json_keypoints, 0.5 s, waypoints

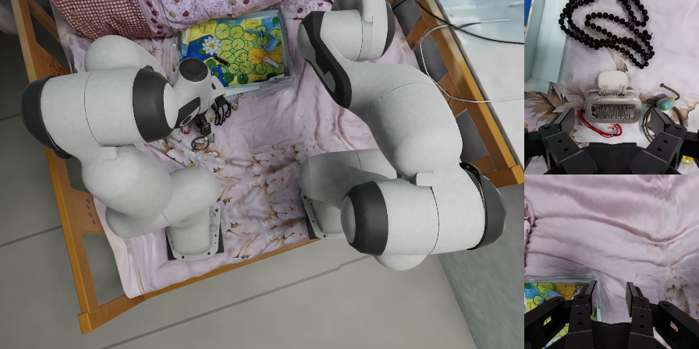R 340 -249 275, 0 0 -100, -100 4 0, 34. L 287 171 46, -6 17 -98, -91 -41 -1, 85. Camera -102 9 1214, 15 -2 -99, -14 -99 0
{"right": {"points": [339.9, -249.6, 395.1, 366.8, -250.4, 275.1, 313.1, -248.2, 275.1]}, "left": {"points": [294.2, 150.7, 163.9, 238.9, 148.8, 45.1, 334.4, 192.3, 46.4]}}

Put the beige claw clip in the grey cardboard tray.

{"right": {"points": [339.8, -249.5, 394.9, 366.5, -250.3, 274.8, 312.9, -248.3, 274.9]}, "left": {"points": [298.5, 146.6, 156.5, 241.4, 143.3, 38.7, 336.7, 187.2, 38.0]}}
